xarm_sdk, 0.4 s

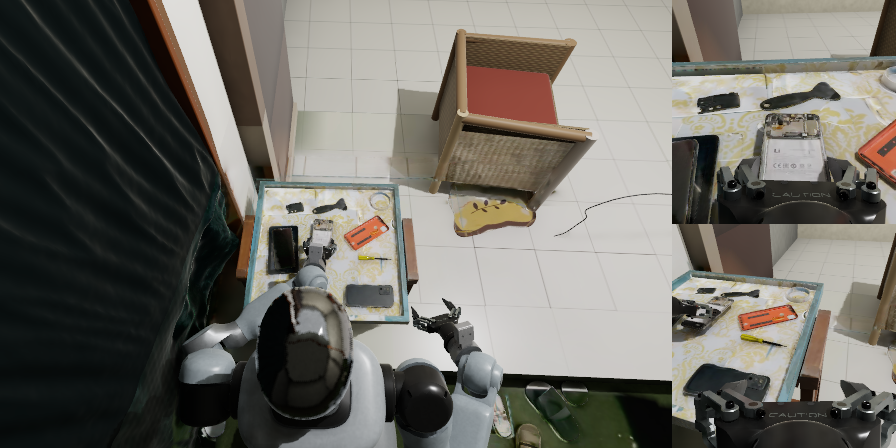R 295 -315 169, 78 23 -58, 27 -96 -2, 101. L 582 22 28, 81 -5 -58, -7 -100 -1, 75. Camera -92 -42 1332, 49 1 -87, 2 -100 0
right.set_servo_cartesian([295.4, -314.5, 169.3, -177.7, -54.3, 14.0])
right.set_gripper_position(850)
left.set_servo_cartesian([582.2, 21.8, 27.5, -179.2, -54.4, -4.7])
left.set_gripper_position(627)

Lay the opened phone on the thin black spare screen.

left.set_servo_cartesian([584.5, 21.5, 52.7, -179.8, -55.1, -4.2])
left.set_gripper_position(278)
